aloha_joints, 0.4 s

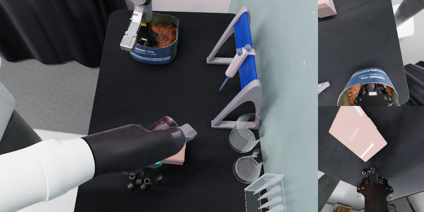R joints 97 0 -135 -50 106 68 18, 478 -81 63, -10 -11 -99, 73 -68 0, 27. L joints -104 64 127 -87 -10 9 -65, 401 404 90, 0 1 -100, -98 18 0, 30. Camera 533 -286 888, -6 48 -88, 99 12 0
[-1.820, 1.116, 2.218, -1.526, -0.172, 0.164, -1.133, 0.44, 1.686, 0.005, -2.355, -0.872, 1.846, 1.189, 0.311, 0.39]

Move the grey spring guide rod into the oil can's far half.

[-1.821, 1.116, 2.216, -1.531, -0.171, 0.168, -1.131, 0.00, 1.628, 0.004, -2.363, -0.855, 1.855, 1.151, 0.273, 0.39]
